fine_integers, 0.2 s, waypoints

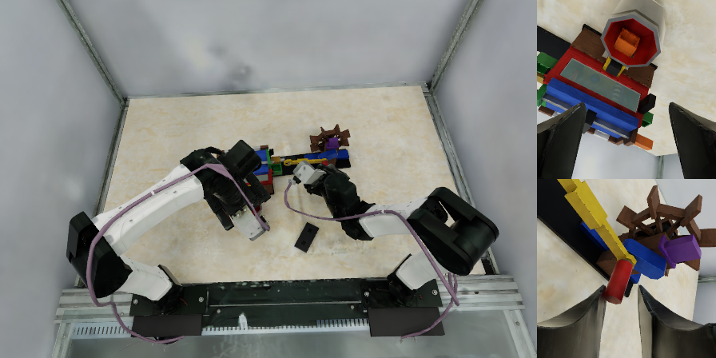R 337 -141 99, 92 22 -31, 38 -56 73, 31. L 230 108 171, 17 -20 -97, -52 82 -26, 79. Camera -194 7 963, 51 2 -86, -2 -100 -4
33705,-14106,9917,19356,12082,15655,3077,22955,10776,17065,-8465,28948,-3614,7943

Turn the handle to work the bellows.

34468,-14182,12363,20205,10357,16865,3066,23048,10769,17098,-8466,28904,-3630,7950
